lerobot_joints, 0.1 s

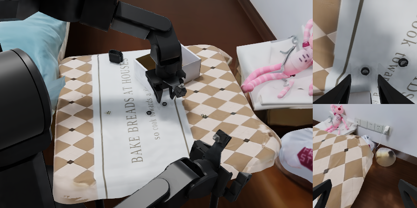R joints 5 11 -6 -104 -11 3 32, 436 -280 70, 92 0 -39, 0 -100 1, 99. L joints 71 -8 -98 47 50 -57 -52, 512 46 28, 0 1 -100, -97 25 1, 40. Camera -76 -633 764, 48 59 -65, 77 -63 0
{"right_j1.pos": 5.2, "right_j2.pos": 10.7, "right_j3.pos": -5.5, "right_j4.pos": -104.1, "right_j5.pos": -11.4, "right_j6.pos": 3.0, "right_j7.pos": 32.4, "right_grip.pos": 99, "left_j1.pos": 71.4, "left_j2.pos": -8.1, "left_j3.pos": -97.9, "left_j4.pos": 47.0, "left_j5.pos": 50.0, "left_j6.pos": -57.1, "left_j7.pos": -52.1, "left_grip.pos": 40}

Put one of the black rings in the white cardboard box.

{"right_j1.pos": 5.2, "right_j2.pos": 10.7, "right_j3.pos": -5.5, "right_j4.pos": -104.1, "right_j5.pos": -11.4, "right_j6.pos": 3.0, "right_j7.pos": 32.4, "right_grip.pos": 99, "left_j1.pos": 70.7, "left_j2.pos": -7.2, "left_j3.pos": -98.2, "left_j4.pos": 44.1, "left_j5.pos": 50.4, "left_j6.pos": -58.1, "left_j7.pos": -51.3, "left_grip.pos": 40}
